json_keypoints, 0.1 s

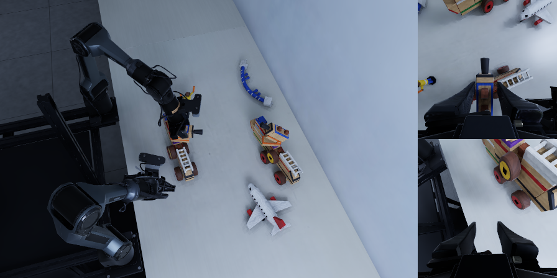R 131 -92 77, 2 54 -84, 90 -38 -22, 45. L 281 21 168, 27 -11 -96, -34 -94 1, 46. Camera 180 -662 1129, 15 54 -83, 97 -26 0
{"right": {"points": [128.3, -156.7, 178.3, 101.7, -79.8, 84.3, 159.8, -104.7, 69.9]}, "left": {"points": [247.9, 34.6, 283.1, 269.5, -9.9, 168.8, 291.8, 52.7, 168.0]}}

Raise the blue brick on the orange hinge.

{"right": {"points": [128.4, -156.7, 178.3, 101.3, -79.6, 84.5, 160.2, -104.8, 69.8]}, "left": {"points": [247.0, 36.3, 274.7, 270.9, 5.2, 159.4, 284.7, 44.3, 159.2]}}
